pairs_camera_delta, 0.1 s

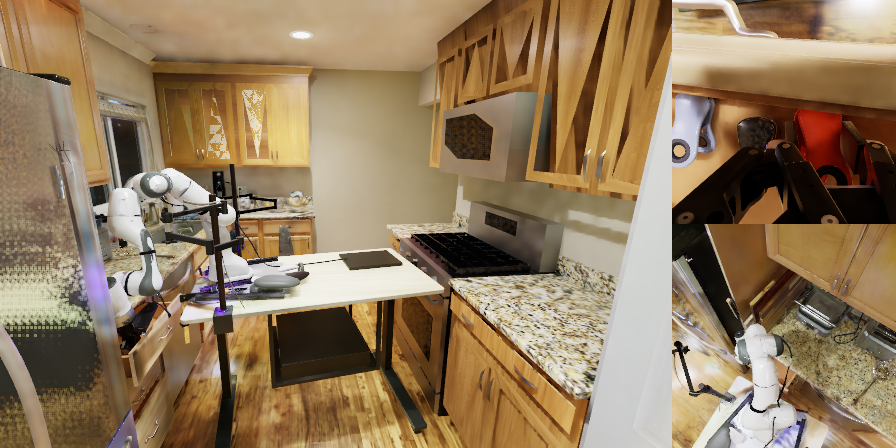R -809 507 1256, 1 87 50, 14 50 -86, 33. Camera 663, 0 -97 -24

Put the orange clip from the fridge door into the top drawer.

position x=-7 y=+3 z=-7 rotation rx=-1.6 ry=+0.4 rz=+2.5 grip=-33
